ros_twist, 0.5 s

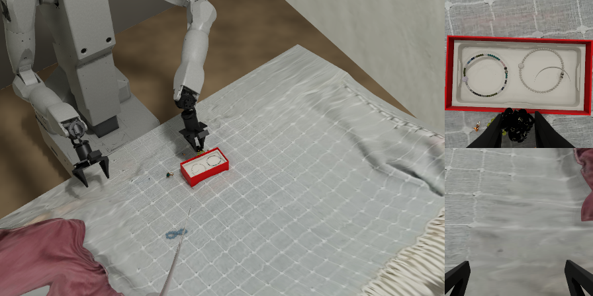R 596 -301 121, 77 -9 -63, 2 -99 17, 89. L 698 113 112, 45 -5 -89, -10 -100 0, 29. Base. Camera 1935 -731 1817, -52 41 -75, 62 79 0

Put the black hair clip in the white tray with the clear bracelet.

right_twist: {linear: {x: 0.000, y: 0.000, z: 0.000}, angular: {x: 0.00, y: 0.00, z: 0.00}}
right_gripper: {position: 0.089}
left_twist: {linear: {x: 0.077, y: -0.088, z: -0.005}, angular: {x: 0.00, y: -0.02, z: -0.01}}
left_gripper: {position: 0.024}
cmd_vel: {linear: {x: 0.000, y: 0.000}, angular: {z: 0.000}}
